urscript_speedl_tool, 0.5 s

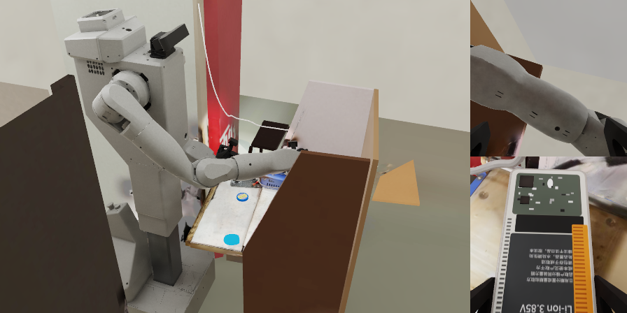R 260 1204 1677, -9 71 70, 99 0 14, 73. L 7 1104 1639, 44 -70 -55, -86 -52 -3, 89. Camera 1370, 0 56 83, 100 0 0

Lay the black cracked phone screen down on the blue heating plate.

speedl(in_tool([0.010, 0.001, -0.014, 0.02, -0.01, 0.00]), a=5) # right
rq_move(0) # right
speedl(in_tool([0.000, 0.000, 0.000, 0.00, 0.00, 0.00]), a=5) # left
rq_move(0) # left
